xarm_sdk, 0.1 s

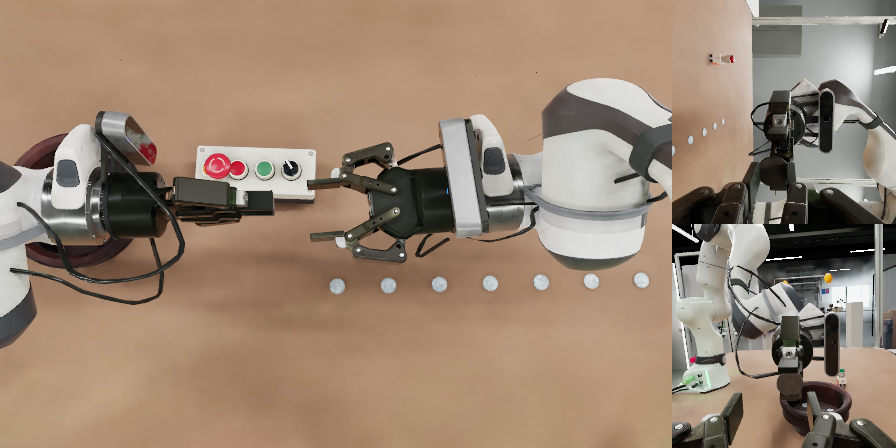R 401 -101 257, -10 99 -2, 99 10 -2, 58. L 408 -40 256, 3 -100 -1, 2 -1 100, 27. Camera 267 -113 892, 18 -2 -98, 2 -100 2
right.set_servo_cartesian([401.2, -100.8, 256.9, -131.3, -88.1, 46.9])
right.set_gripper_position(559)
left.set_servo_cartesian([407.6, -40.3, 255.8, 90.6, 0.9, 1.9])
left.set_gripper_position(258)

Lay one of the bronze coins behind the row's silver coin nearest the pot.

right.set_servo_cartesian([405.0, -77.7, 258.5, 78.0, -89.9, 198.0])
left.set_servo_cartesian([405.2, -42.9, 258.2, 90.4, -0.1, 1.6])
left.set_gripper_position(0)
